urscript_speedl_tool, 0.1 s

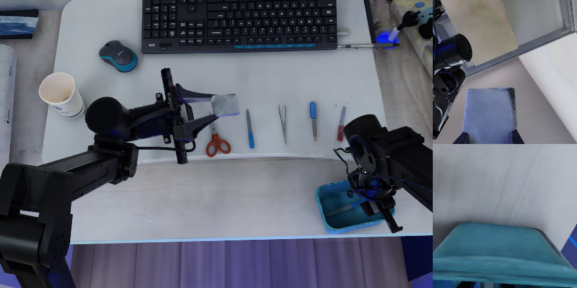R 221 888 267, 5 100 1, 32 -1 -95, 16. L -54 705 386, 98 -11 14, -17 -31 94, 29. Camera 864, -7 91 41, 100 8 0

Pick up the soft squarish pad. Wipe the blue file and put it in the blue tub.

speedl(in_tool([0.014, -0.007, -0.239, 0.05, 0.01, -0.38]), a=5) # right
rq_move(202) # right
speedl(in_tool([0.000, 0.000, 0.000, 0.00, 0.00, 0.00]), a=5) # left
rq_move(255) # left
